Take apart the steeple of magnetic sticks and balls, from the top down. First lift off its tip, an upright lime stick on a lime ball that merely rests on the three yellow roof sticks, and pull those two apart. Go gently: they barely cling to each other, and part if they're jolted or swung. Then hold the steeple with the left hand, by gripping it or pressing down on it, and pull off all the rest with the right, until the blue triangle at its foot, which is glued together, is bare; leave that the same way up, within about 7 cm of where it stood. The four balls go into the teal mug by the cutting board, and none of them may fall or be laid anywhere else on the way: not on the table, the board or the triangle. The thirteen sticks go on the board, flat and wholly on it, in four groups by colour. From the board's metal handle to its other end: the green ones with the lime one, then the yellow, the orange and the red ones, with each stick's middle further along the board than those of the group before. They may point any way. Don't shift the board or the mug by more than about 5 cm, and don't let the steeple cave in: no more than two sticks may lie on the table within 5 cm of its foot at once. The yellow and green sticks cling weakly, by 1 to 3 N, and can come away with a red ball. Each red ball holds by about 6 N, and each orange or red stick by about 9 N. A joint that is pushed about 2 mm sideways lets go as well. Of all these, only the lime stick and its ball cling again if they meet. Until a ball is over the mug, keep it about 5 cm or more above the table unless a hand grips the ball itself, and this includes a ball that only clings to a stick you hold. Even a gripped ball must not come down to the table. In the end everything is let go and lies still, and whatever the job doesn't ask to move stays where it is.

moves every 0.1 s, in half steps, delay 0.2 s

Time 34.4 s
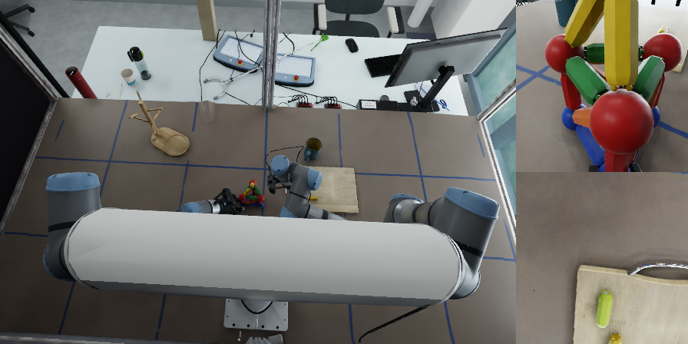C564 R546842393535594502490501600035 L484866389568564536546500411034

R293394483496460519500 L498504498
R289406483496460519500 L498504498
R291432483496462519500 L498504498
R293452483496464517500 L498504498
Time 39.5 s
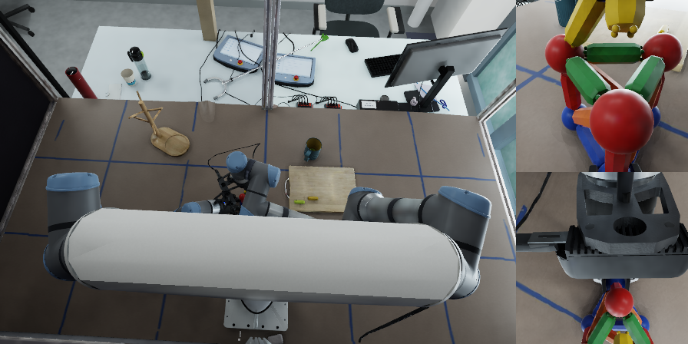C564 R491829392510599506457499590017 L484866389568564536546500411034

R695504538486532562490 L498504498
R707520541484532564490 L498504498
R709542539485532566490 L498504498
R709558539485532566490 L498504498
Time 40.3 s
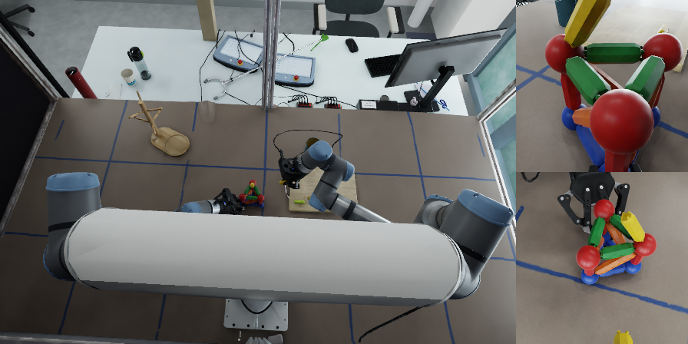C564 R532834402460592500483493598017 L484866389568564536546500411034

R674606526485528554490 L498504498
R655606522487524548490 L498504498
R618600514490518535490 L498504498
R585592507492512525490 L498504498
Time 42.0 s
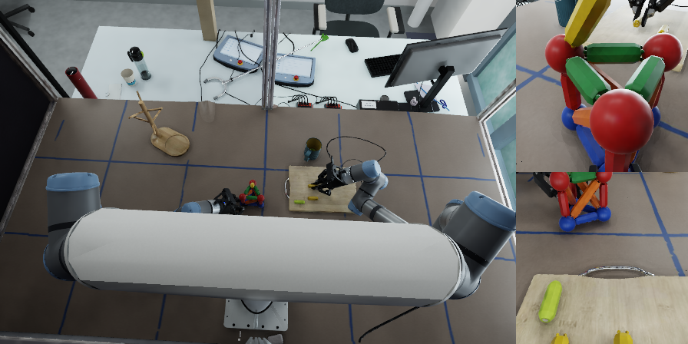C564 R566861408429571503504499600017 L484866389568564536546500411034

L498504498
L498504498
L498504498
L498504498
R500500500500500500519 L498504498
R500500500500500500519 L498504498
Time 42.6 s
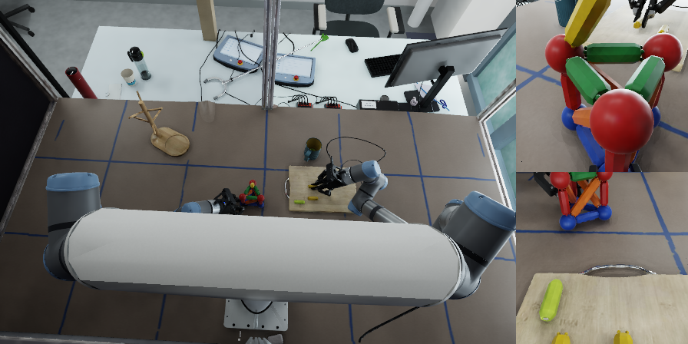C564 R566862408430571503504500600017 L484866389568564536546500411034

R500500500500500500519 L498504498
R500500500500500500519 L500504498
R500500500500500500511 L498504498
L498504498
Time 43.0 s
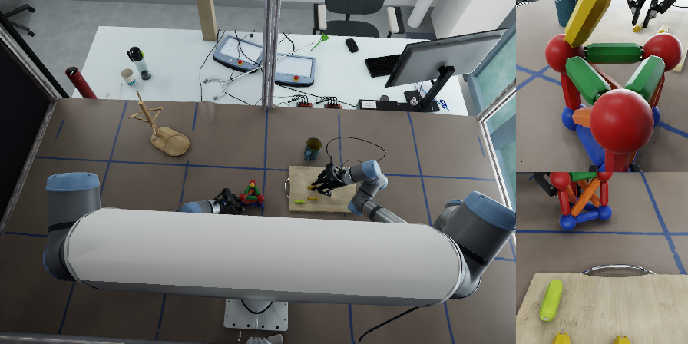C564 R566862408430571503504500600030 L484866389568564536546500411034

L498504498
L498504498
L498504498
L498504498
L498504498
L498504498
R490470501496506496500 L498504498
R480442500491512493500 L498504498
R454428499478526482500 L498504498
R432424499469538473500 L498504498
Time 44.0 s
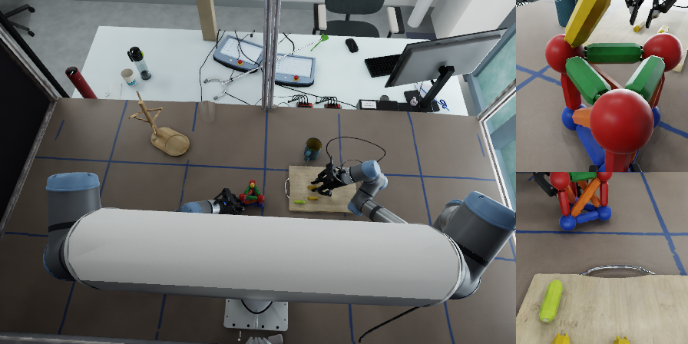C564 R565861408430571503505500600035 L484866389568564536546500411034

R405428498458554462500 L500504498
R385434496449564455500 L498504498
R372440491445570449500 L498504498
R364440488440574446500 L498504498
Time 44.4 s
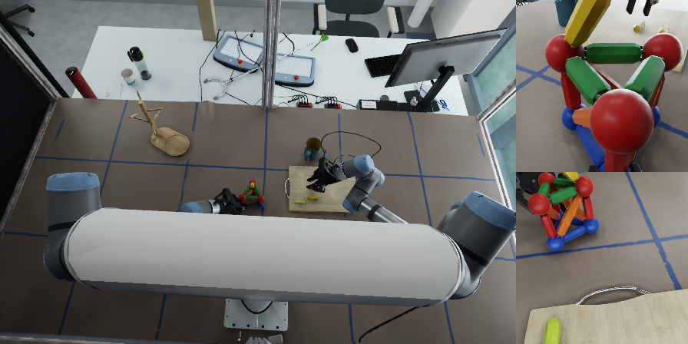C564 R557852408438578504519510598035 L484866389568564536546500411034

R360440488440578446500 L498504498
R358440486438578444500 L498504498
R356440487438580444500 L498504498
R356440485438580444500 L498504498
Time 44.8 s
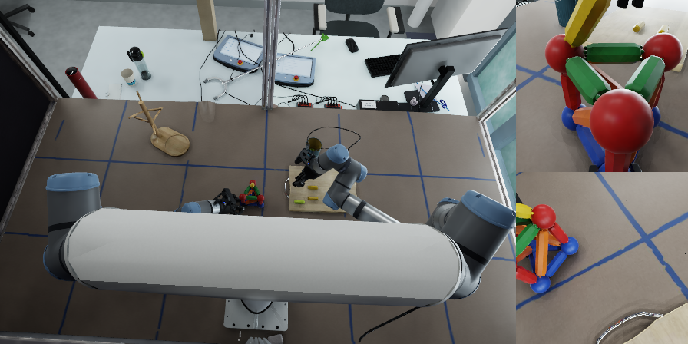C564 R539845408460591498555526579035 L484866389568564536546500411034

R354438485438578442500 L498504498
R354440485438578442500 L500504498
R352438485438578442500 L498504498
R352436485438578444500 L498504498
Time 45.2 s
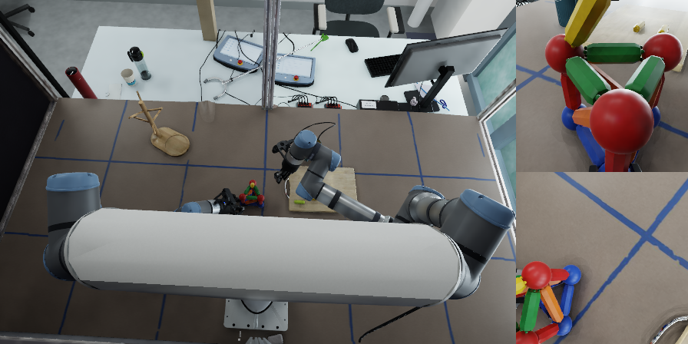C564 R524839407477596486580527553035 L484866389568564536546500411034

R360442484440574446500 L498504498
R370448485445572449500 L498504498
R393470479456558458500 L498504498
R415492475464546467500 L498504498
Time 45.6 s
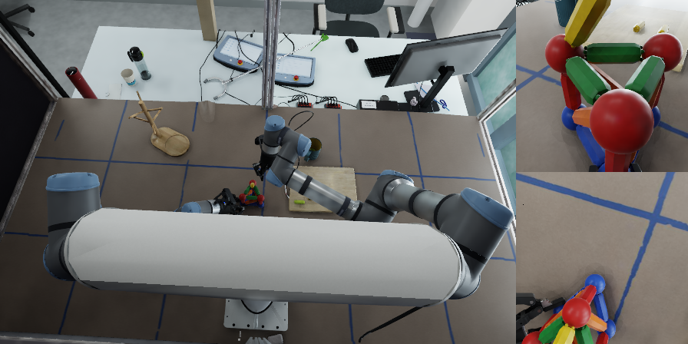C564 R506832406492594466597516519035 L484866389568564536546500411034

R443514470478530478500 L498504498
R463532468487518487500 L498504498
R477538470493508493500 L498504498
R487538473496504496500 L498504498
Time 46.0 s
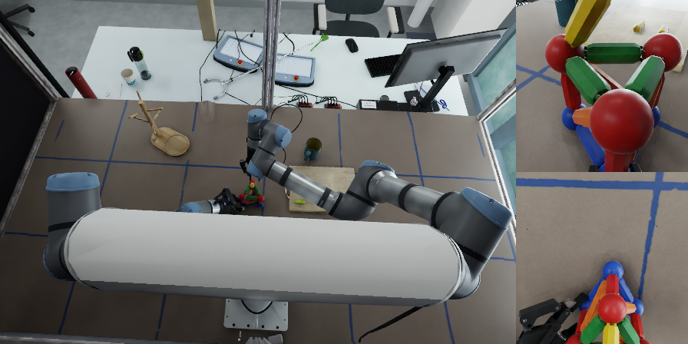C564 R496831403497588453600502497035 L484866389568564536546500411034

R492532479 L500504498
R496526484 L498504498
R499518490 L498504498
R501514494 L498504498
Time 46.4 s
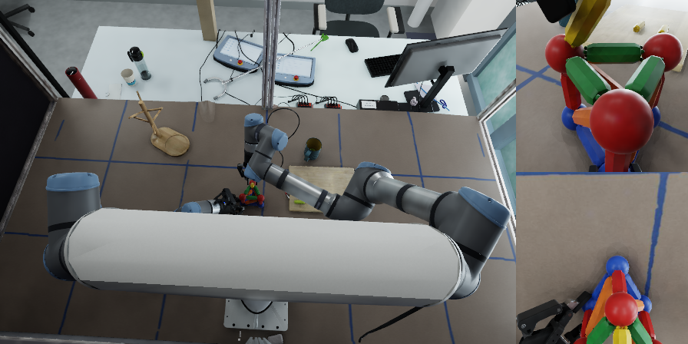C564 R493834400497587451600500494035 L484866389568564536546500411034

R502508496 L498504498
R502506498 L498504498
R502506498 L498504498
R502504498 L500504498
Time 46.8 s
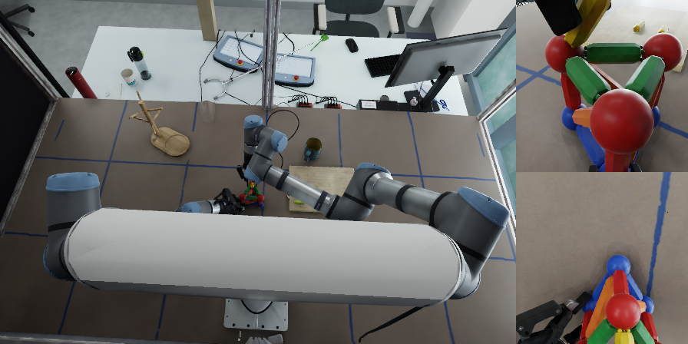C564 R493836399497587450600500494035 L484866389568564536546500411034

R502504498 L500504498
L498504498
L498504498
L498504498
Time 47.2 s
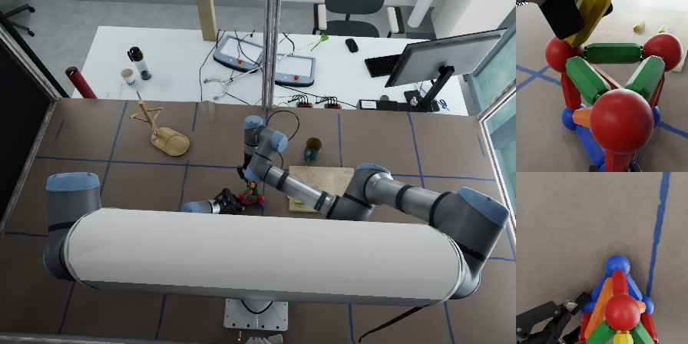C564 R493837399497587450600500494035 L484866389568564536546500411034

L498504498
L498504498
L498504498
R500498500500500502464 L498504498
R500498500500500502464 L498504498
R500498502500500502464 L498504498
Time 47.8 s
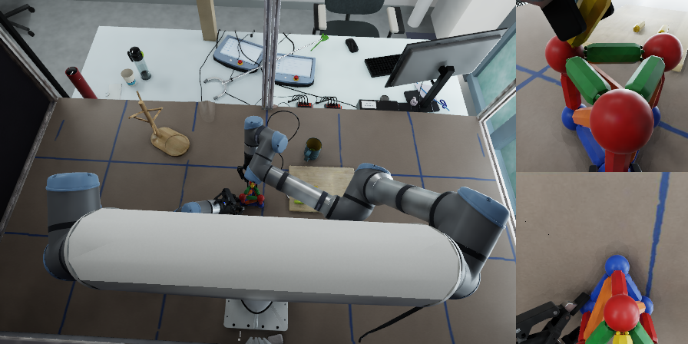C564 R493837399497587450600500494035 L484866389568564536546500411034

L498504498
R500498502500500500480 L500504498
R500498502500500500483 L498504498
R500498502500500500483 L498504498
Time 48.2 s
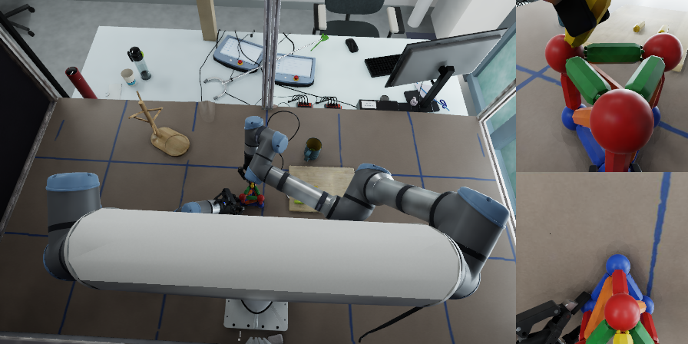C564 R493837398497587450600500494016 L484866389568564536546500411034

R500498502500500500483 L498504498
L498504498
L498504498
L498504498
L500504498
L498504498
L498504498
L498504498
L498504498
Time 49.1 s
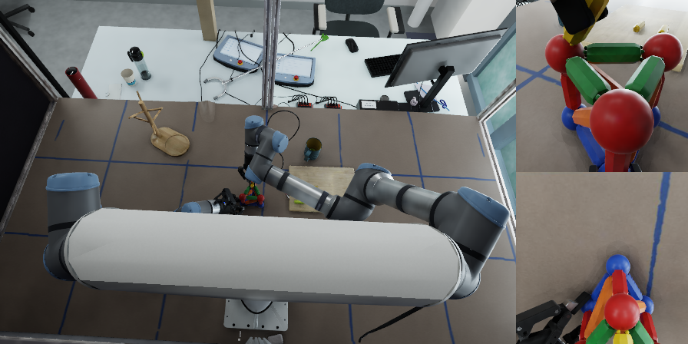C564 R493836399497587450600500494016 L484866389568564536546500411034

R500484500 L498504498
R500466500 L498504498
R510452503509488505490 L500504498
R519440508513476511490 L498504498
R552458517524456522490 L498504498
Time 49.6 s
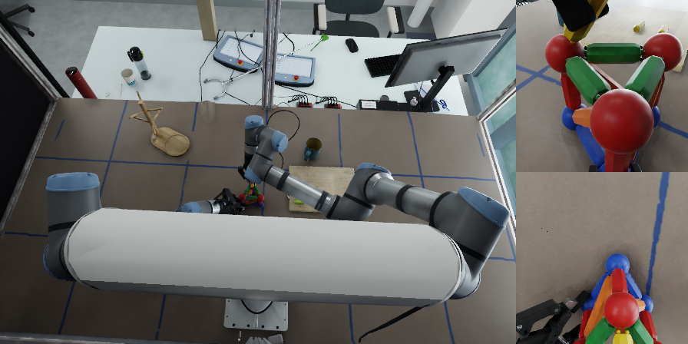C564 R493835399497587450600500494016 L484866389568564536546500411034

R587480527533440529490 L498504498
R622508538542424536490 L498504498
R650532547546414541490 L498504498
R668548553551408545490 L498504498
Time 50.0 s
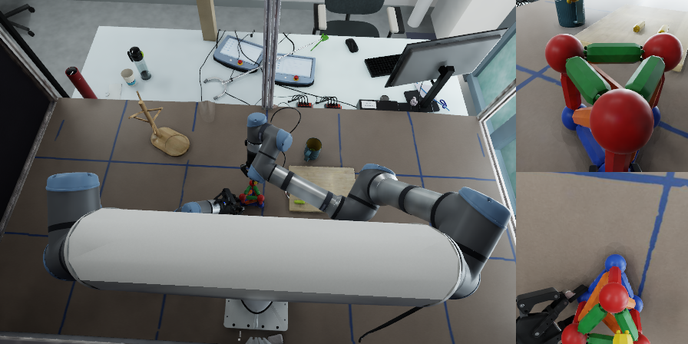C564 R498830400497590457599508510017 L484866389568564536546500411034

R679556556553404547490 L498504498
R685560555553402547490 L500504498
R687562555555402547490 L500504498
R687562555555402547490 L498504498
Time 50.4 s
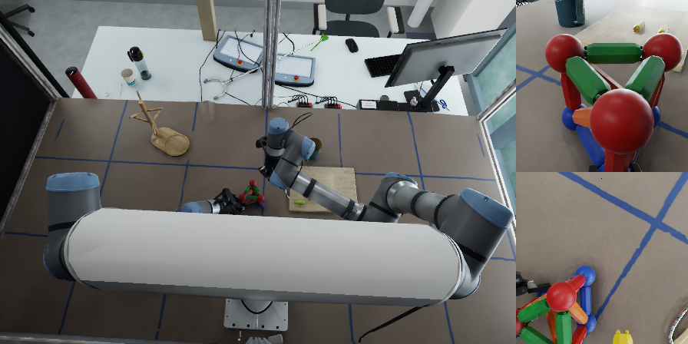C564 R517835407492596475586519548017 L484866389568564536546500411034

R687562555555402547490 L498504498
R686560553553402547490 L498504498
R684560551553404547490 L498504498
R665562545546414541490 L498504498
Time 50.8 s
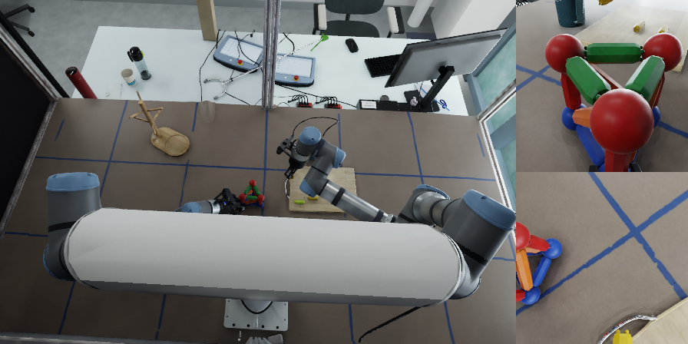C564 R539843414480598491554519582016 L484866389568564536546500411034

R647566537542424536490 L498504498
R611568527531444527490 L498504498
R582572518522460520490 L498504498
R551566509513476513490 L498504498
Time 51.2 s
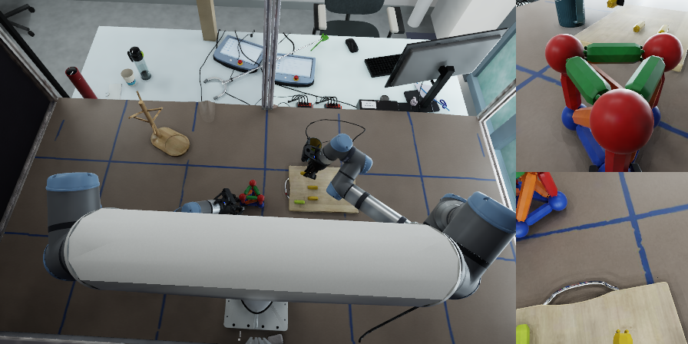C564 R559850420464593500518507598016 L484866389568564536546500411034

R531562505507486507490 L498504498
R518548500504492504490 L498504498
R508538499 L498504498
R502524496 L498504498
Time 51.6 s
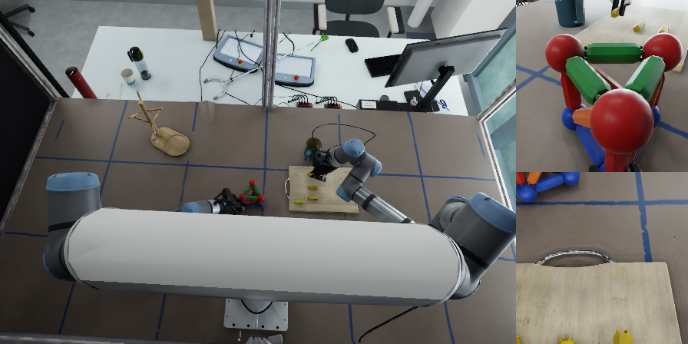C564 R567859422458591502505500600017 L484866389568564536546500411034

R500516496 L498504498
R500508496 L498504498
R500506496 L498504498
R498504496 L498504498
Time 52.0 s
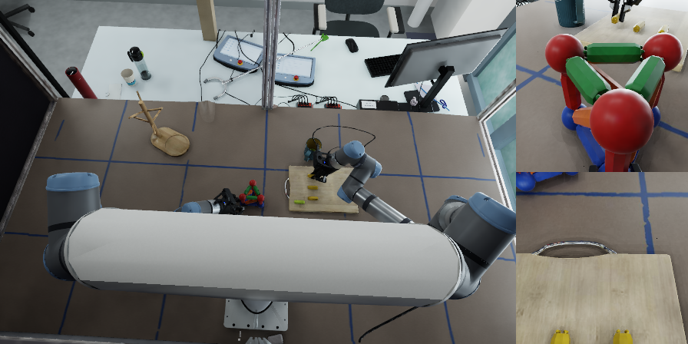C564 R567862422457590502504499600017 L484866389568564536546500411034

R498502496 L498504498
R498502496 L498504498
L500504498
L500504498
L498504498
L498504498
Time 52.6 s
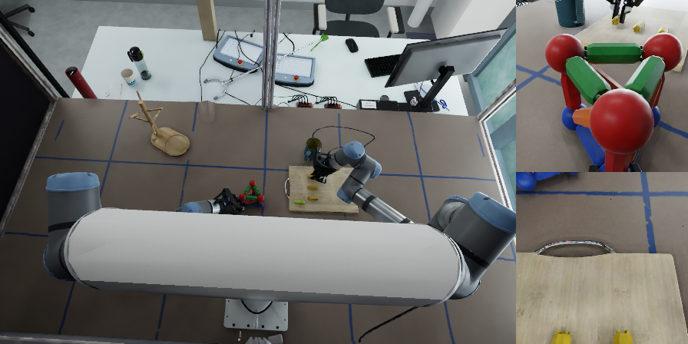C564 R567862422457590502504500600017 L484866389568564536546500411034

L498504498
L498504498
R502500500500500500519 L498504498
R502500500500500500519 L498504498
R502500500500500500519 L498504498
R500500500500500500519 L498504498
R500498500500500500511 L498504498
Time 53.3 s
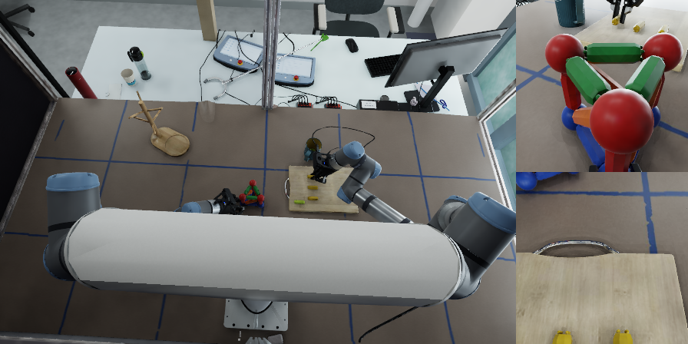C564 R567862422457590502504500600020 L484866389568564536546500411034

L498504498
L498504498
L498504498
L498504498
L498504498
L498504498
L498504498
R481468494500502496500 L498504498
R462436484499502494500 L498504498
R422420466499502486500 L498504498
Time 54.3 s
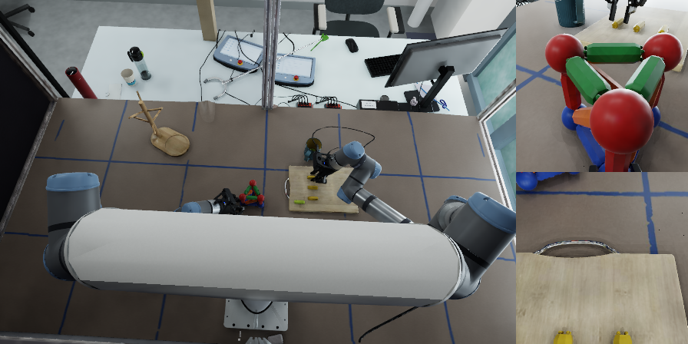C564 R567862421457590502504500600035 L484866389568564536546500411034

R386412447498500480500 L498504498
R350418427499500474500 L498504498
R322420414499500470500 L498504498
R305422405499500468500 L498504498
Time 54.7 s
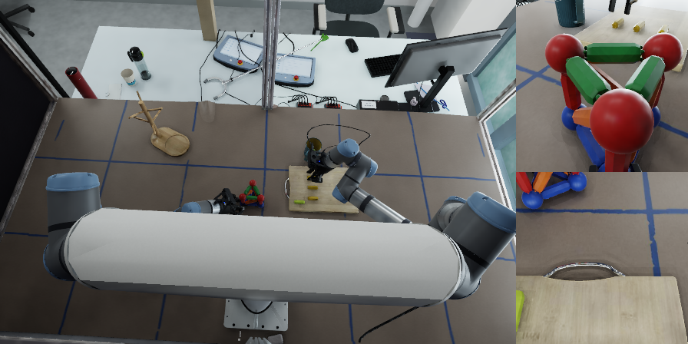C564 R559854419462592502505500600035 L484866389568564536546500411034

R297424400499500466500 L498504498
R291424399499500466500 L498504498
R288424397499500466500 L498504498
R293424399499500466500 L498504498
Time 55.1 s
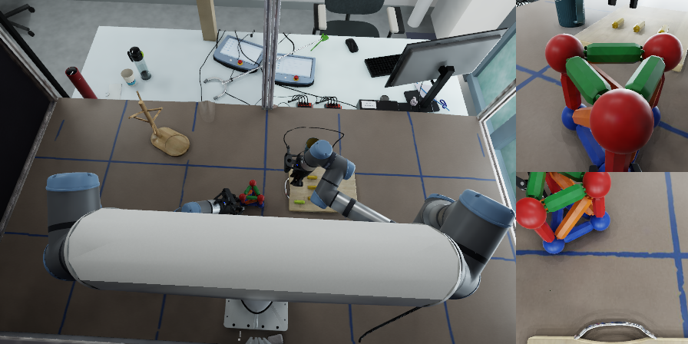C564 R537845408474597501505500600035 L484866389568564536546500411034

R297426398499500466500 L498504498
R318444410499500470500 L498504498
R339464420499500472500 L498504498
R379500438500500480500 L498504498
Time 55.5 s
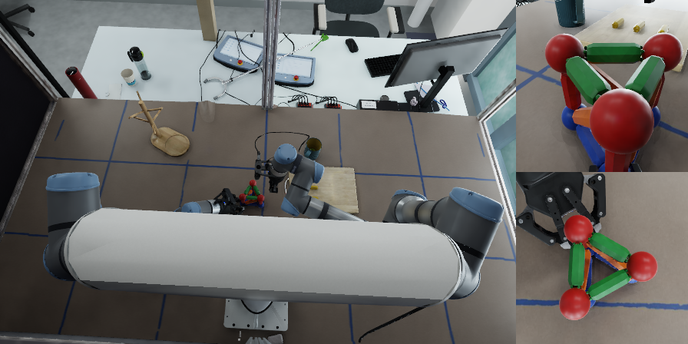C564 R512836397488599501505500600035 L484866389568564536546500411034

R411530455498500484500 L498504498
R445552469499500490500 L498504498
R466564481 L498504498
R481564490 L498504498
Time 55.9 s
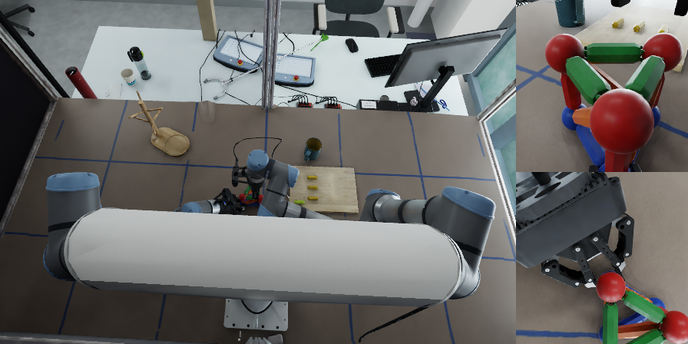C564 R496834389498600500505500600035 L484866389568564536546500411034

R489558493 L498504498
R493546495 L498504498
R496536496 L498504498
R498526496 L498504498
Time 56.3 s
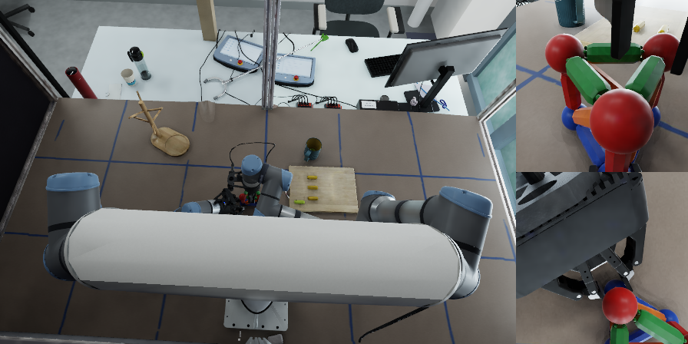C564 R493841388500600500505500600035 L484866389568564536546500411034

R498516496 L500504498
R498510496 L498504498
R500506498 L498504498
R500506498 L498504498
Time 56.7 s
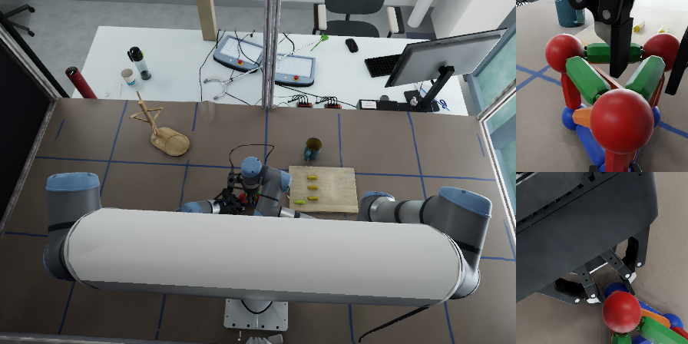C564 R493844388500600500505500600035 L484866389568564536546500411034

L498504498
L498504498
L498504498
L498504498
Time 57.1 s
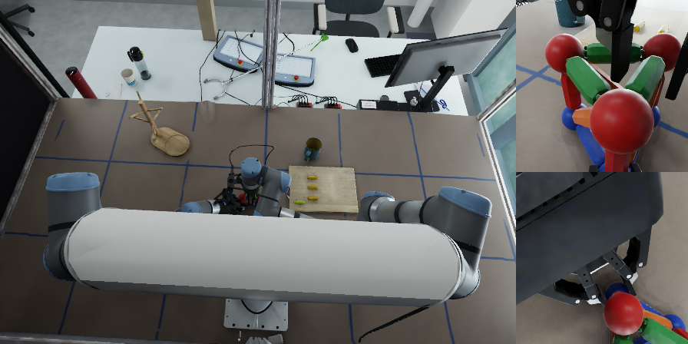C564 R493845387500600500505500600035 L484866389568564536546500411034

L498504498
L498504498
L498504498
L498504498
R500498500500500500464 L498504498
R500498500500500500464 L498504498
R500498500500500500464 L498504498
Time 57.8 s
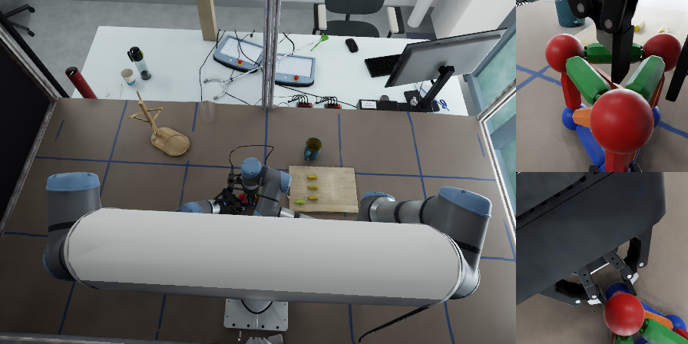C564 R493845387500600500505500600035 L484866389568564536546500411034

L498504498
R500498500500500500480 L498504498
R500498500500500500484 L498504498
R500482500500500500484 L500504498
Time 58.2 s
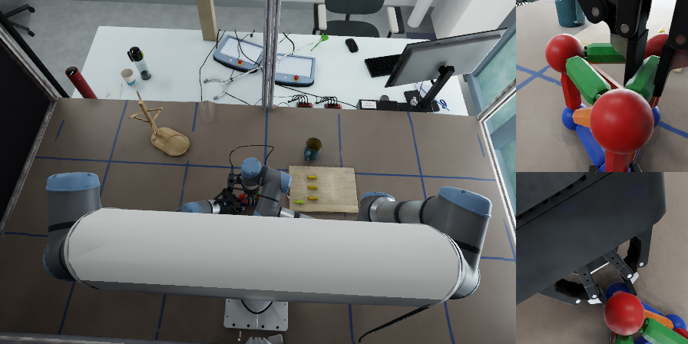C564 R493845387500600500505500600016 L484866389568564536546500411034

R500466500500500500484 L498504498
R513448505 L498504498
R525434509 L498504498
R567438521 L498504498
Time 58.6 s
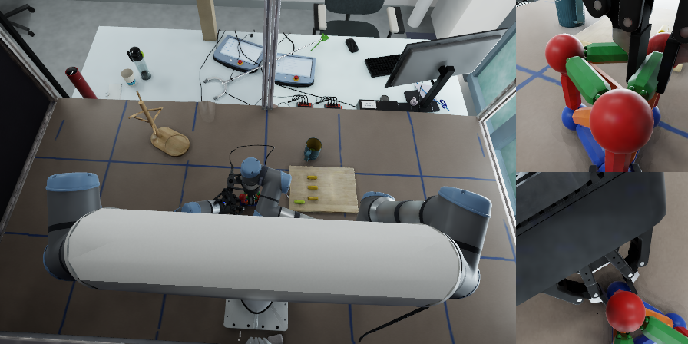C564 R493844387500600500505500600016 L484866389568564536546500411034

R604446530 L498504498
R649474541 L498504498
R680498548 L498504498
R698530552 L498504498
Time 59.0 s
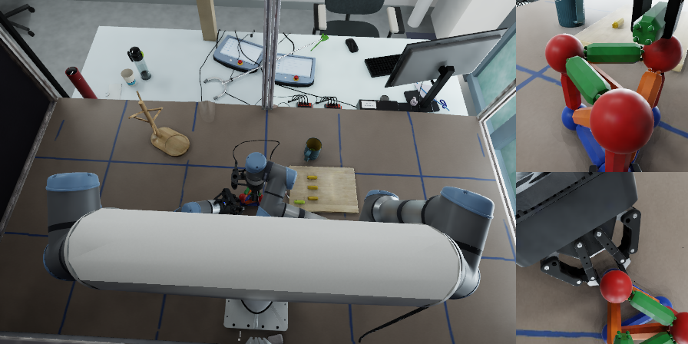C564 R499836389500600500505500600016 L484866389568564536546500411034

R707554553500498500490 L498504498
R703574554 L498504498
R698588552 L498504498
R671594545 L498504498
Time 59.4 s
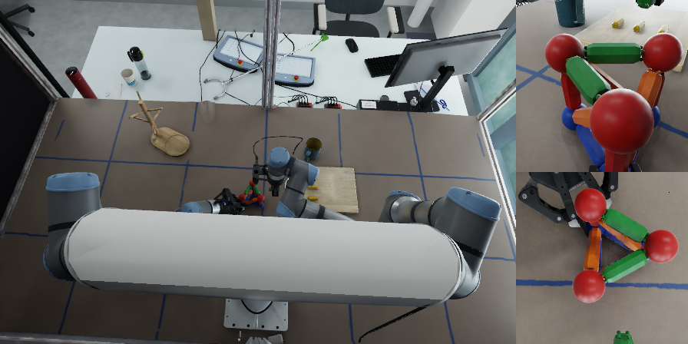C564 R522839395500600500505500600016 L484866389568564536546500411034

R649598537 L498504498
R609594527 L498504498
R578590520 L500504498
R548578513 L498504498
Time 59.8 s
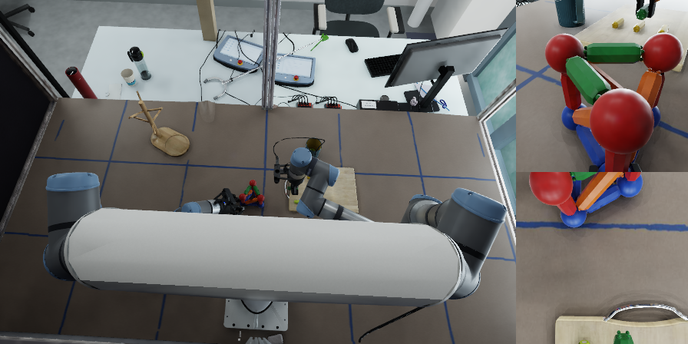C564 R543850400500600500504500600016 L484866389568564536546500411034

R529566509 L498504498
R517550504 L498504498
R508538501 L498504498
R504526500 L498504498
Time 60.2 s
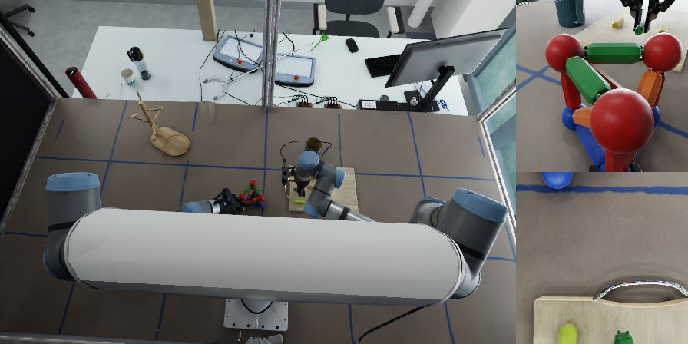C564 R550859402500600500504500600016 L484866389568564536546500411034

R502518498 L498504498
R502512498 L498504498
R502508498 L498504498
R502506498 L498504498
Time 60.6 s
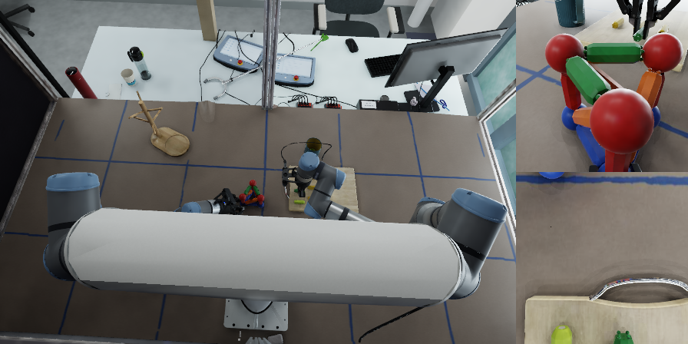C564 R551862403500600500504500600016 L484866389568564536546500411034

R500504500 L498504498
R500504500 L498504498
L498504498
L498504498
L498504498
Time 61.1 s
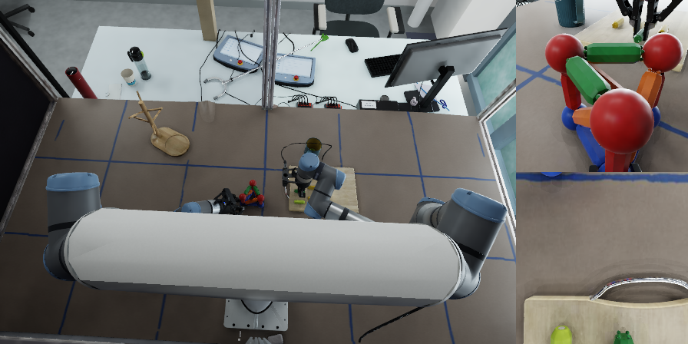C564 R551863402500600500504500600016 L484866389568564536546500411034

L498504498
L498504498
L498504498
L498504498
L500504498
L500504498
R500500500500500500519 L498504498
R502500500500500500519 L498504498
R500500500500500500519 L498504498
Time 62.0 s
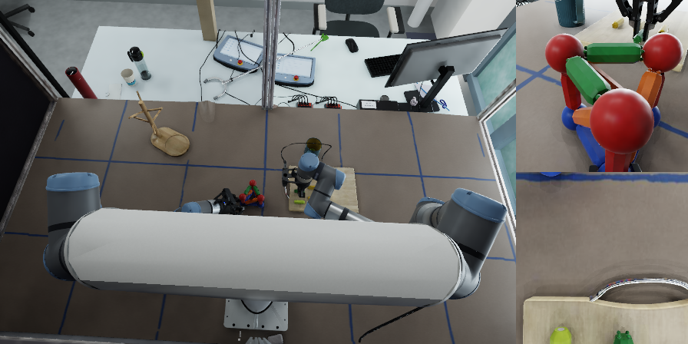C564 R551863402500600500504500600016 L484866389568564536546500411034

R500500500500500500519 L498504498
R500500500500500500511 L498504498
L498504498
L498504498
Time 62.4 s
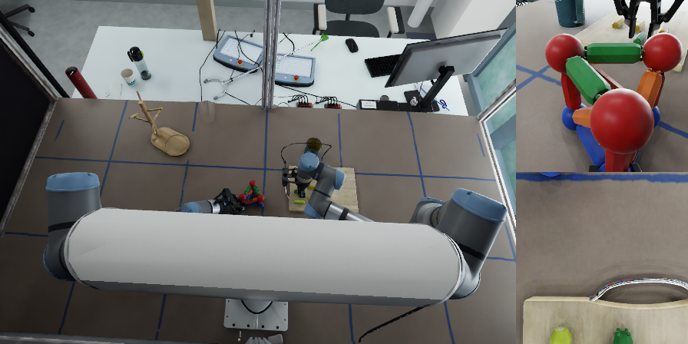C564 R551863402500600500504500600035 L484866389568564536546500411034

L498504498
hold
L498504498
L498504498
L498504498
R486468497498508502500 L498504498
R469436495496518504500 L498504498
R435416493489540509500 L498504498
R405408492483560512500 L498504498
R370410489478580516500 L498504498
R346412488472596519500 L498504498
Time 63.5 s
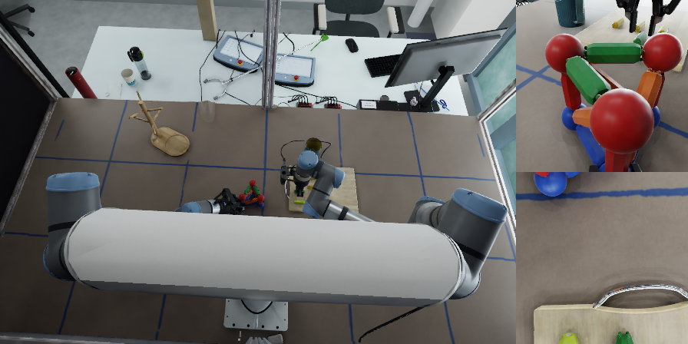C564 R547857402498600498511502599035 L484866389568564536546500411034

R330414485468606519500 L498504498
R324418486466612520500 L498504498
R326422486466608520500 L498504498
R332428487468606519500 L498504498
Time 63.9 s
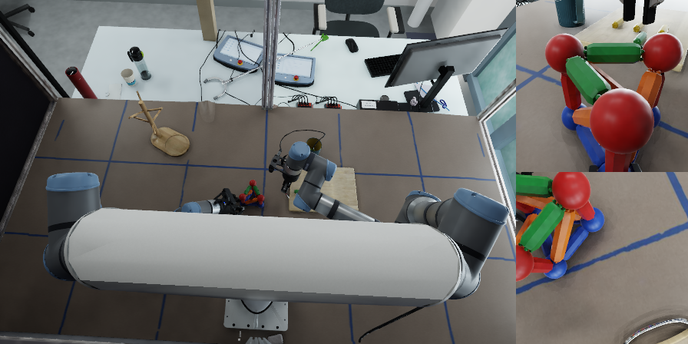C564 R529847400488599490546514588035 L484866389568564536546500411034

R356452487474588517500 L498504498
R376478485479570514500 L498504498
R406508484485548510500 L498504498
R432530485490530505500 L498504498
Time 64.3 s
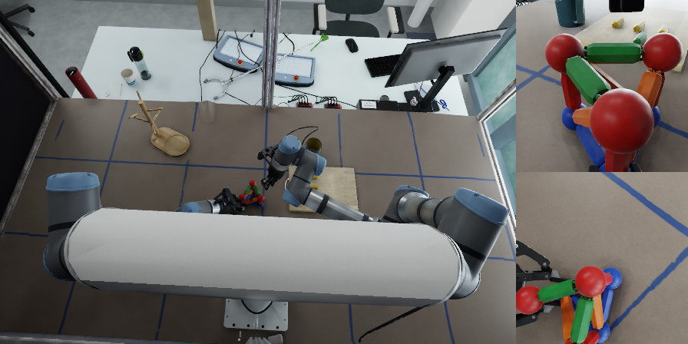C564 R510839399475596486576529558035 L484866389568564536546500411034

R453540489494516503500 L498504498
R469544489496508500500 L498504498
R479538492 L498504498
R485530493 L498504498
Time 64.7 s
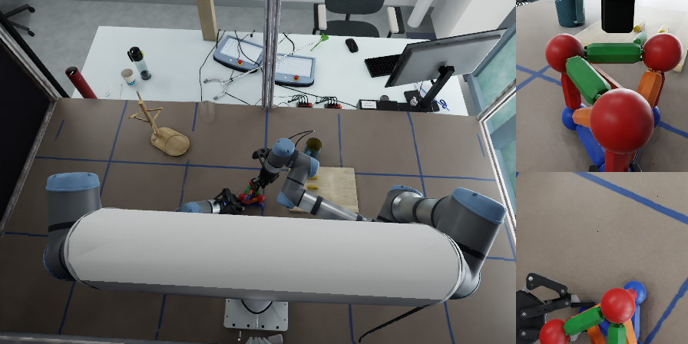C564 R500841397470594485583534544035 L484866389568564536546500411034

R492520497 L500504498
R494512499 L498504498
R496506498 L498504498
R498504498 L498504498
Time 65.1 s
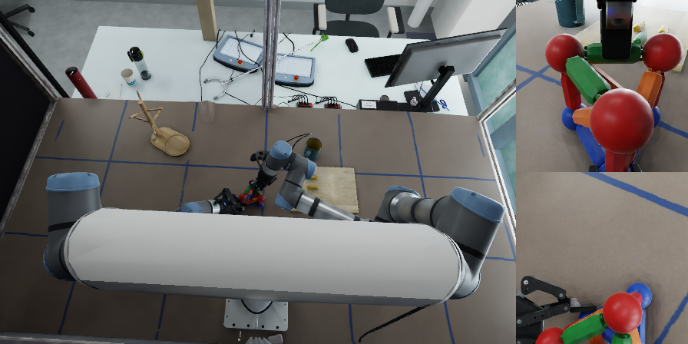C564 R498844396469594485584534543035 L484866389568564536546500411034

L498504498
L498504498
L498504498
hold
